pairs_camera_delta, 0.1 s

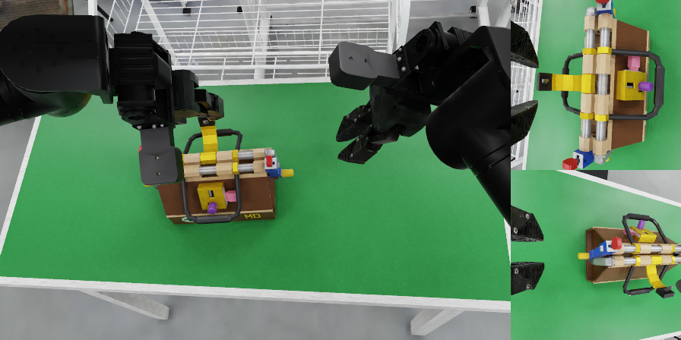R 142 -37 763, -37 39 84, 0 -91 42, 23. L -96 -88 793, 15 9 98, -98 10 15, 42. Camera 915, -16 -41 -90

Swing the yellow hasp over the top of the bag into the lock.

R: position x=-1 y=+0 z=+0 grip=+1 | L: position x=+3 y=-2 z=+0 rotation rx=+1.0 ry=+0.4 rz=+1.9 grip=-1
